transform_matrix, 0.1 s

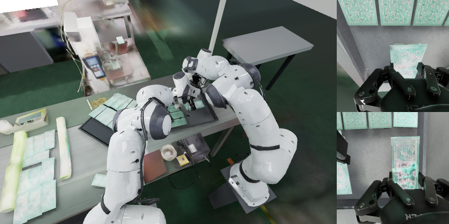R 688 -318 56, 2 20 -98, 99 -14 -1, 62. L 534 -254 63, -3 -36 -93, 99 -10 0, 57. Camera -52 179 956, 55 -22 -81, -38 -93 0
right matrix: 0.136 0.991 0.015 0.688 0.971 -0.137 0.198 -0.318 0.198 -0.012 -0.980 0.056; gripper: 0.062
left matrix: 0.097 0.995 -0.035 0.534 0.927 -0.103 -0.360 -0.254 -0.361 0.003 -0.932 0.063; gripper: 0.057

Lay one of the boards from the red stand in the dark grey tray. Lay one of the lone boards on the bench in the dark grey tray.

right matrix: 0.137 0.990 0.016 0.688 0.971 -0.137 0.197 -0.319 0.198 -0.012 -0.980 0.056; gripper: 0.022
left matrix: 0.099 0.994 -0.041 0.536 0.925 -0.107 -0.365 -0.260 -0.367 -0.001 -0.930 0.059; gripper: 0.017
